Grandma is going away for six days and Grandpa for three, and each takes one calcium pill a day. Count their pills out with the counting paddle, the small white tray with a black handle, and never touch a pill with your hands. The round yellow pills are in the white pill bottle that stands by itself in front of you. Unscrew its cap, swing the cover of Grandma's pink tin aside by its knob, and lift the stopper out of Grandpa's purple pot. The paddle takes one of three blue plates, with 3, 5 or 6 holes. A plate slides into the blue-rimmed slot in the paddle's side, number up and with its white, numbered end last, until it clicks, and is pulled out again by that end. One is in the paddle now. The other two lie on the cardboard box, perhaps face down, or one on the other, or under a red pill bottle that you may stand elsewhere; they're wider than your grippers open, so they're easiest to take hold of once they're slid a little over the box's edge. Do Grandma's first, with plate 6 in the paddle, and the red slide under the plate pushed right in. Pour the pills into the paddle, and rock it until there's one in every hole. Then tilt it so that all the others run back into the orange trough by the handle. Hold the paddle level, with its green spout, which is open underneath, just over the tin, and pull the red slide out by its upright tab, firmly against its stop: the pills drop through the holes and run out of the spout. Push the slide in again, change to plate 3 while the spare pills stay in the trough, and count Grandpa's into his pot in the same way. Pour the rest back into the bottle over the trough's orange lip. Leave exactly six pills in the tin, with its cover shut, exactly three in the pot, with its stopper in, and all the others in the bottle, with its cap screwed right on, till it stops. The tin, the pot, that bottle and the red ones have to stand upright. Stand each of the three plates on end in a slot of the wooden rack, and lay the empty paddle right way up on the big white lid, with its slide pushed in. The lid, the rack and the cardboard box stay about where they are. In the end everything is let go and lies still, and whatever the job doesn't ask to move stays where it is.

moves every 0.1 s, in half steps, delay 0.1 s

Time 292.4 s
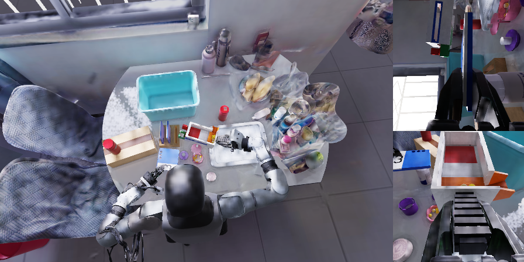C568 R526726332409534525527502596022e577700275 L467738305570505571494600499008e422711236

L532480497507508498493
L531480499506508499493
L531476499506508499493
L533474500506508499493
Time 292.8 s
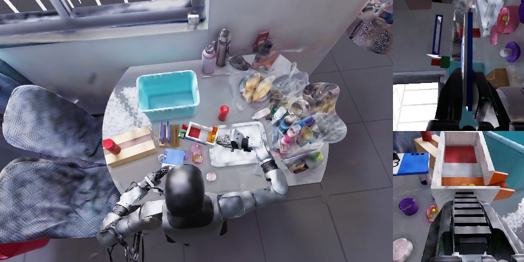C568 R526726332409534524527502596022e577700275 L472737304574507567492600499008e422712236

L535474500506510499493
L535474500507510498493
L535474500507510498493e502516507
L533476498505508497493
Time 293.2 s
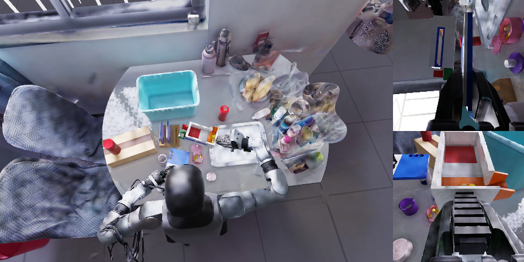C568 R525726332409534524527502596022e577700275 L478736303577509563489599500008e422713238

L532476497505508497493
L529474499505508497493
L524468504505508497493
L519466507505506495493
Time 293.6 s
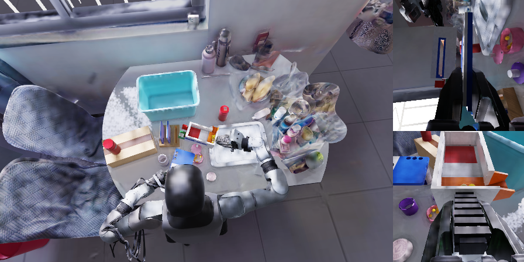C568 R525726332409534524527502596022e577700275 L482734302580511559486599501008e422715239

L517468506503506495493
L515470506504504493493
L515470506504504493493
L513470505504504493493
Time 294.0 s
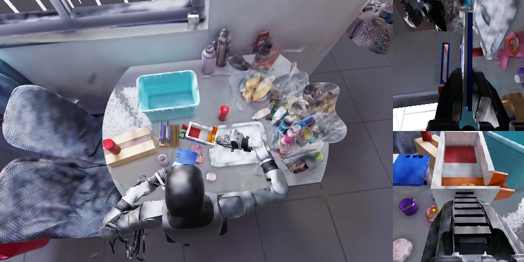C568 R525726332409534524527502596022e577700275 L485732303582512556485599501008e421715241

L513472505505504495493
L511474505505504495493
L511474505506502493493
L509474504504502493493
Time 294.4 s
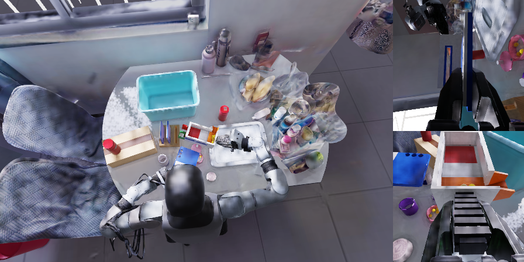C568 R525726332409534524527502596022e577700275 L487730303583512554484599501008e421716243

L509474504504502493493
L509474504504502493493
L509476504504502493493
L509476504503504495493
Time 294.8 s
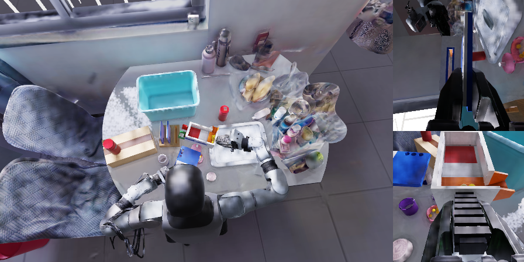C568 R525726332409534524527502596022e577700275 L488729303584513553484599501008e421716244

L509474504505504495493
L510474502506504493493e505512505
L510474502504502493493e505514503
L509474504506502493493
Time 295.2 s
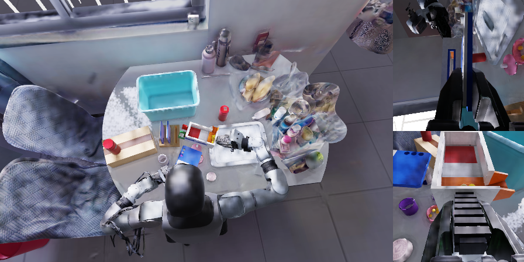C568 R525726332409534524527502596022e577700275 L489728304585513552484599501008e421717245

L507474504505502495493
L505476503506502493493
L503478503504502493493
L503480505506500493493
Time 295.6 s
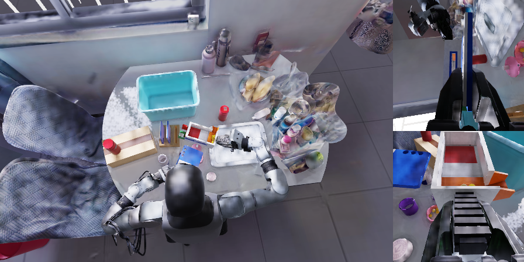C568 R525726332409534524527502596022e577700275 L490727304585514551483599501008e422718246

L503482505506500493493
L503482503506500493493
L501482502506500493493
L501482502506500493493
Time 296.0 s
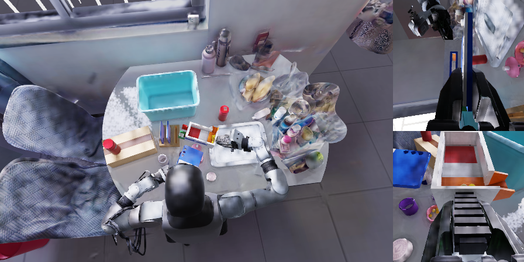C568 R525726332409534524527502596022e577700275 L490727304585514551484599501008e422718246

L501480504506500493493
L501480504508500494493
L501480504508500494493
L501480504508500494493
L501480504506500493493
L501480504506500493493
L501484502505500495493
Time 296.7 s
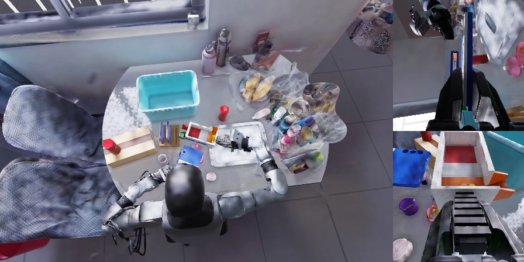C568 R525726332409534524527502596022e577700275 L490727304585513551484599501008e422718246

L501486502505500495493
L501486502505500495493
L501488502503500495493
L501488502
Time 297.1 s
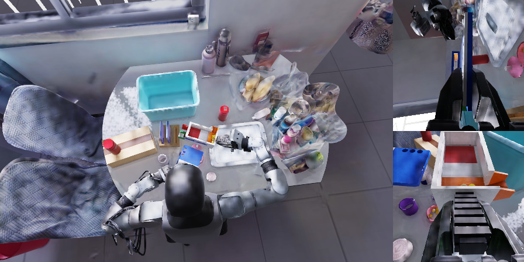C568 R525726332409534524527502596022e577700275 L490726304585512551485599502008e422718246

L501488502
L501488502
L501488502
L501490502
L500492502
L500496502
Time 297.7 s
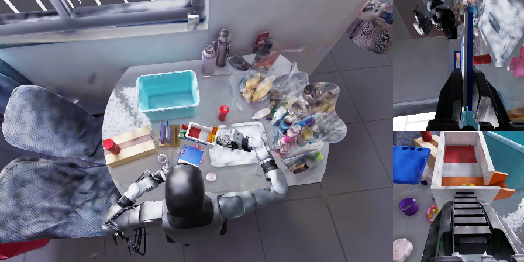C568 R525726332409534524527502596022e577700275 L490725304585511551486599503008e422718246

hold
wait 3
L503498505
L504498507502496500493
L506500510
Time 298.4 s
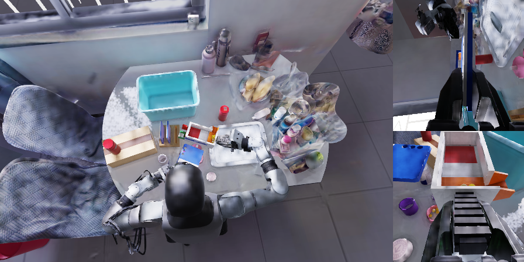C568 R525726332409534524527502596022e577700275 L491724305585509551487599504008e422718246

L505500505
L507502506500496502493
L506502508500494500493
L508500510502494500493
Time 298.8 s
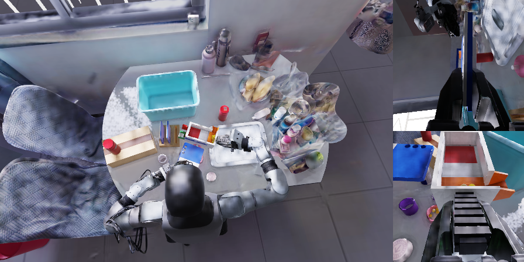C568 R525726332409534524527502596022e577700275 L491724306584509554487599503008e422720247

L505500505
L507500506501496502493
L506500508e514522501
L508500510502496500493e516524504
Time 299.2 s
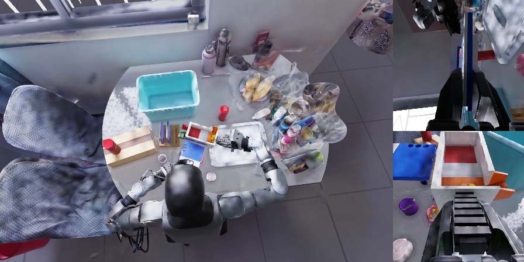C568 R525726332409534524527502596022e577700275 L492724308582509556488599503008e424722248

L505502505
L502504507
L502504509
L503502511
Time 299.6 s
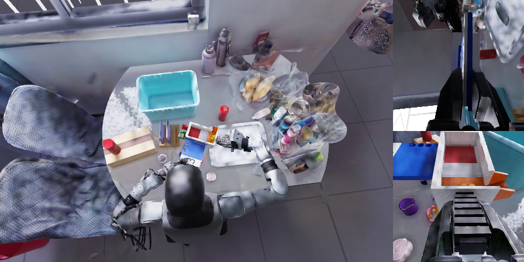C568 R525726332409534524527502596022e577700275 L493724309582508557488599504008e425725248

L502504509
L502502509
L502500507
L502498507
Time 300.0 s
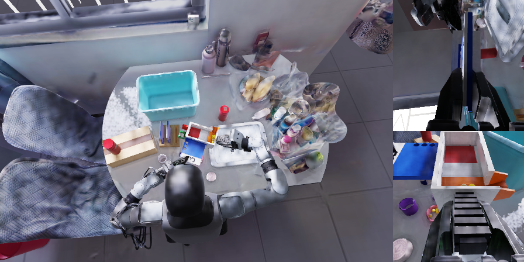C568 R526726332409534525527502596022e577700275 L494724311582508557487599504008e426726250

L503498505
L503498505e510512502
L501496504e510512502
L501496504
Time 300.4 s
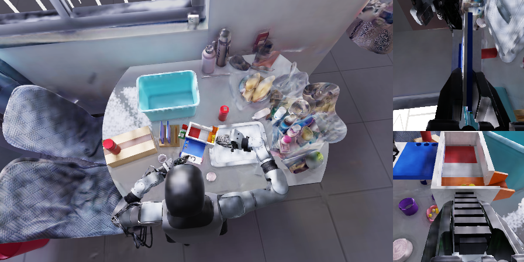C568 R526726332409534525527502596022e577700275 L494723312582509557487599503008e426726251

L501496506
L502498509
L502500509
L502504511
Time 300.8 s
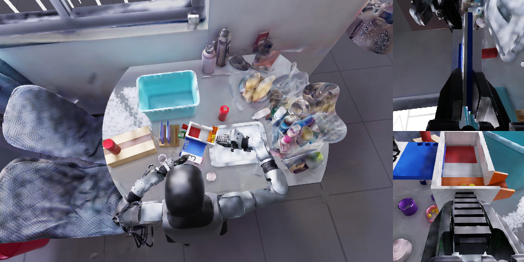C568 R526726332409534525527502596022e577700275 L494723313582509557487599503008e427728252

L502504511
L503504513
L503504513
L503502513
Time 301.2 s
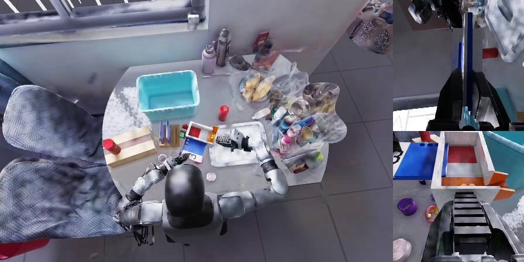C568 R526726332409534525528502596022e577700275 L495724314582508557487599503008e428728254

L505500514
L503500511
L503500511
L503500511
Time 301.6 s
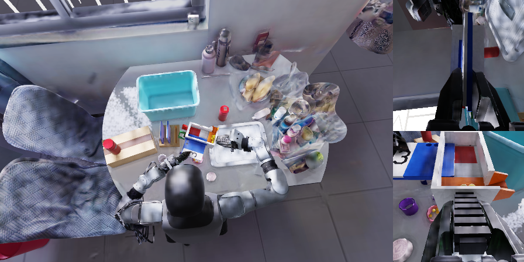C568 R525726332409534524527502596022e577700275 L495723316582508557487599504008e428729256

L505500512
L504500509
L504500509498500500508
L503500511
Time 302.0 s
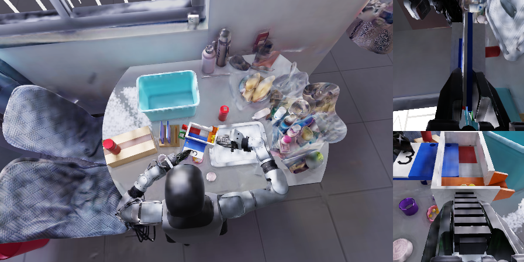C568 R525726332409534524526502596022e577700275 L496723318582509557487599504008e429729258

L505500514
L503500511
L503502511
L503500511
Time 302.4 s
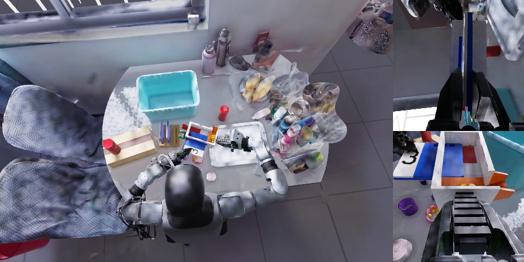C568 R526726332409534525527502596022e577700275 L497723320582509557487599503008e430730260

L505500512
L504500509
L503500511
L505500514501500502500
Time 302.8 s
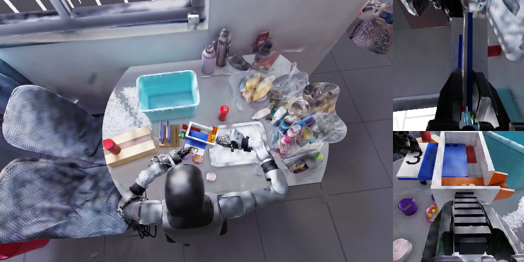C568 R526726332409534525527502596022e577700275 L497724322582509557487599503008e430730261

L505500514
L504500509
L504500509
L503500511
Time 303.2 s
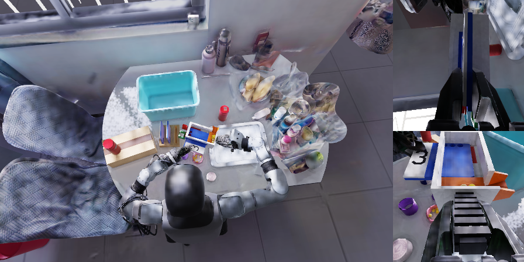C568 R526726332409534525527502596022e577700275 L498724324582509557487599503008e431730263

L505500514
L503500511
L503500511
L503500511
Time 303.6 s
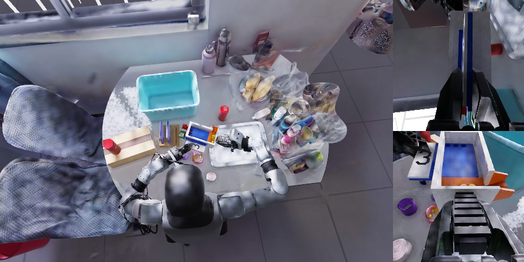C568 R526726332409534525528502596022e577700275 L498724325582509557487599503008e432730265

L505500514
L505500512
L505500512
L505498514
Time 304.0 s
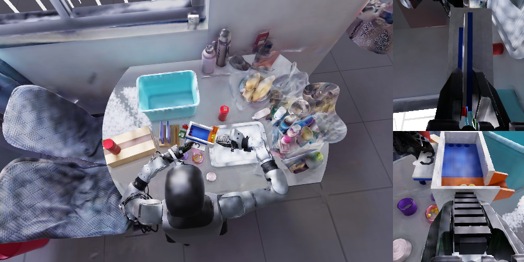C568 R526726332409534525527502596022e577700275 L499724327582509557487599503008e432730267

L505498514
L503500511
R497500495 L502500509
R495498495 L501498506
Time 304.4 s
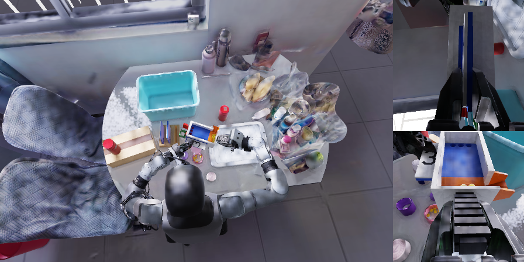C568 R526727333410534526529502596022e577700275 L499724329582510556487599503008e433730268

R495498495 L500498500
R495498495 L499496496
R495498495 L498496491
R497498497 L498496493
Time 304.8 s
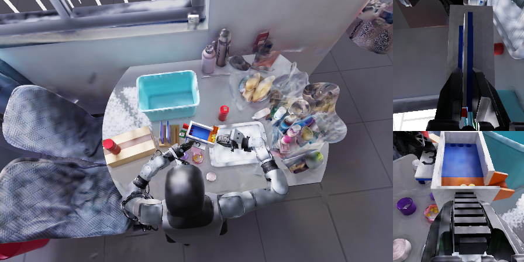C568 R526727332410534526528502596022e577700275 L499724328582509557487599502008e433730268

R497498497 L499496498
hold
hold
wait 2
L500498500501500502516
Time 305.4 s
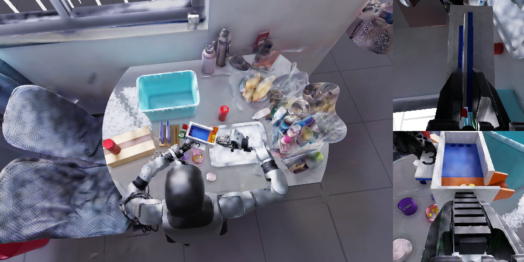C568 R526727332409534525528502596022e577700275 L499724328582509557487599502008e433730267

L500498500501500502516
R503500505 L500498500501500502510
R505502505
R505502505
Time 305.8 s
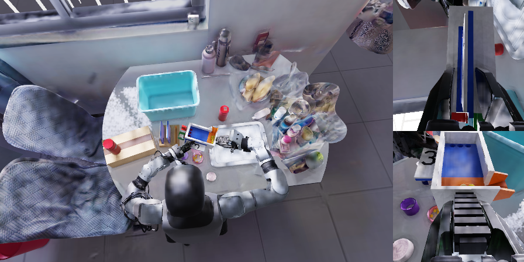C568 R525726331409533524526502597022e577700275 L499724327582510556486599503023e433730267

R505500505
R503500505
R503500505
R503500505 L489500493498498501500
R503502505 L481498485
R503500505 L474498479494498501500
R503500505 L477494478492500498500
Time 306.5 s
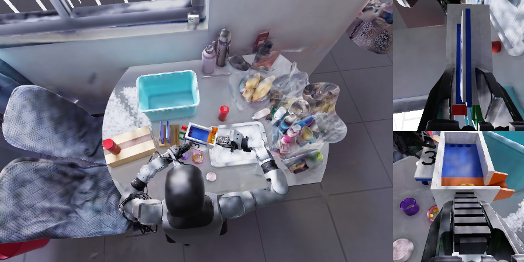C568 R525726331409533524526502597022e577700275 L497724326581512557484599502023e431729266

R503500505 L477494476492500498500
R503500505 L477494476492500498500
R503500505 L484494482
R503500503 L488494481481498502511
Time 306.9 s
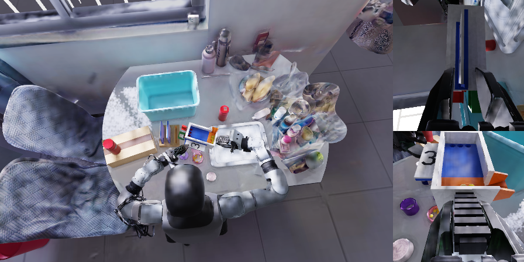C568 R525726331409533524526502597022e577700275 L492723323580514558484599498023e428727261

R503500503 L490498475468496505511
L489500469457494506506
L490502467453494505500
L490502467453494505500
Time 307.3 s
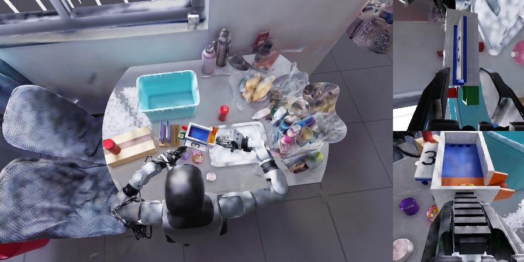C568 R525726332409534524526502596022e577700275 L491723319578528556480596481033e425724260

L489502469452494505500
L491502469453494505500
L491504469451494507500
L489506469451494507500
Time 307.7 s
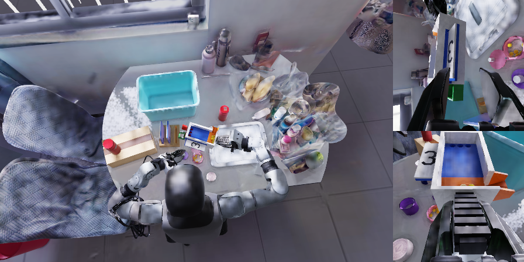C568 R525726332409534524526502596022e577700275 L489722313575545549477587456033e423721262

L489506469451494507500e499486529
R499500504495502486490 L487508468451492507500
R499500506490506473490 L489506469451492507500
R497502505487510462490 L487508468449492508500
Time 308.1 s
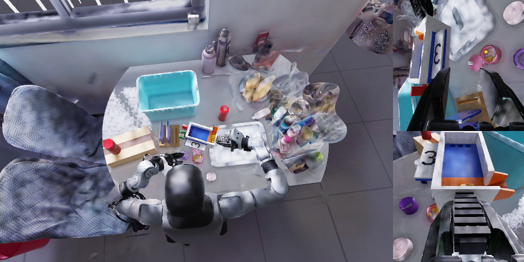C568 R526726332411538525527502596022e577699276 L488721308571559537475571435033e423717267

R498508501485512461490 L488508466449492508500
R499510504485512461490 L486508466449492508500
R501512504483512461490 L484508463449492508500
R503512503485510468490 L484508465449492508500e493458513
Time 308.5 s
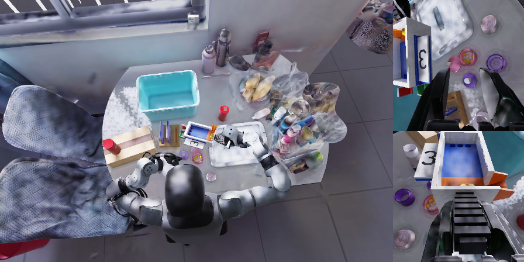C568 R524724334422558526532501595022e576692279 L486721302567571522473550418033e423712273

R508516502488508472490 L484506465451490507500e490454506
R508516500492506484490 L490506475462492503500
R503508503495504486490 L494504476467494502500
R503504505495502486490 L491502479468494503500
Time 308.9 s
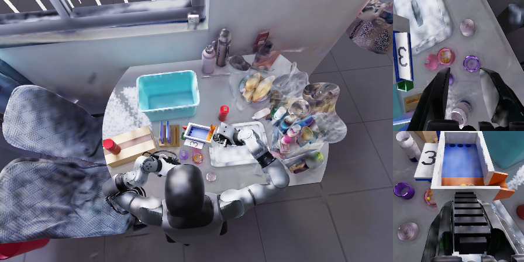C568 R523724334431569524535503594022e574690282 L484722297563578506474529408033e422706275

R501500506497502485490 L489500477468492505500
R505506505497502489490 L493502486477494503500e493474494
R505508503497502489490 L493500488479494503500e492472492
R503504505498502489490 L493500486477494501500
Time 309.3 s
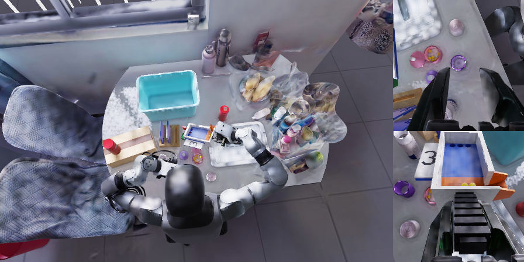C568 R522724334435573522535503593022e573690285 L482722293560580497476515404033e422703276

R502500507498502489490 L496498483478496499500
R504502507498502489490 L493498486479494501500
R504504507498502491490 L495498488481494502500
R506504508500502492490 L495498495485494501500
